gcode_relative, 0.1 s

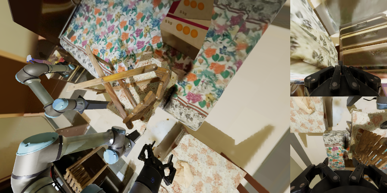R 372 -584 1004, 47 2 -88, 2 100 3, 87. L 254 1152 447, 33 65 -68, -89 46 0, 0. Camera 555 -513 1458, -6 28 -96, 54 -80 -27

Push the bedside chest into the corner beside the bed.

T1 G91 G1 X0.0 Y0.0 Z0.0 A0.0 B0.0 C0.0 S87.4
T2 G91 G1 X2.6 Y2.4 Z1.6
